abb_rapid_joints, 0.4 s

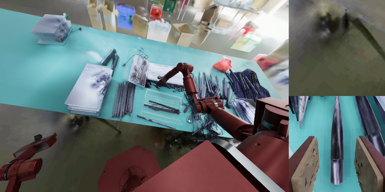R joints 152 -64 -87 -52 29 85 -42, 631 -490 58, 31 14 -94, 42 -91 0, 24. L joints 62 90 -74 -78 8 52 -20, 550 395 -26, 61 -1 -79, 0 -100 2, 74. Base. Head -28 60. Camera 218 -37 742, 42 -34 -84, -44 -89 13
T_ROB_R: MoveAbsJ [151.7,-64.3,-86.6,-52.4,29.3,85.2,-42.4], vmax, fine, tool0;
T_ROB_R: g_MoveTo 24.3;
T_ROB_L: MoveAbsJ [62.4,89.9,-74.5,-77.9,7.9,51.8,-19.7], vmax, fine, tool0;
T_ROB_L: g_MoveTo 74.0;
Set_base [0.0,0.0,0.0];
Set_head [-28.1,60.1];

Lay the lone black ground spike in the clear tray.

T_ROB_R: MoveAbsJ [150.8,-64.8,-86.6,-49.2,29.4,81.5,-43.8], vmax, fine, tool0;
T_ROB_R: g_MoveTo 23.2;
Set_base [-0.1,0.1,0.0];
Set_head [-27.9,60.0];
